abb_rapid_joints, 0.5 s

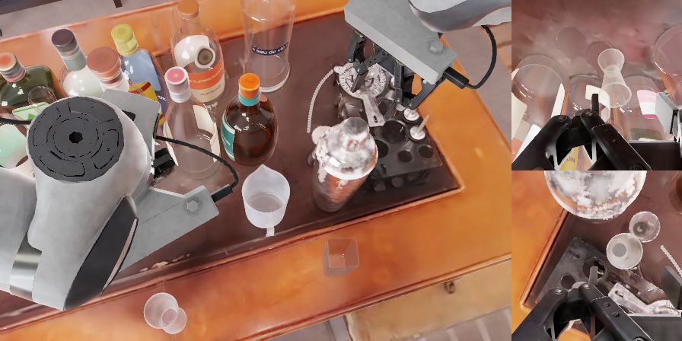R joints -4 4 20 -130 17 128 67, 475 -286 174, -13 24 -96, 90 44 -2, 63. L joints 78 -27 -121 -128 -15 152 -51, 458 98 132, 30 6 -95, -24 97 -2, 56. Camera 153 -3 761, 40 -12 -91, -29 -96 0
T_ROB_R: MoveAbsJ [-4.2,4.1,20.0,-129.7,17.2,127.7,67.0], vmax, fine, tool0;
T_ROB_R: g_MoveTo 62.6;
T_ROB_L: MoveAbsJ [78.2,-26.7,-121.5,-127.5,-15.3,151.9,-50.8], vmax, fine, tool0;
T_ROB_L: g_MoveTo 56.5;

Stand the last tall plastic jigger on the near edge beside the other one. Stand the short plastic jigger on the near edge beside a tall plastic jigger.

T_ROB_R: MoveAbsJ [-4.1,6.3,20.5,-131.0,19.1,131.3,64.6], vmax, fine, tool0;
T_ROB_R: g_MoveTo 63.3;
T_ROB_L: MoveAbsJ [82.1,-29.1,-124.1,-123.9,-17.3,149.7,-49.0], vmax, fine, tool0;
T_ROB_L: g_MoveTo 57.0;
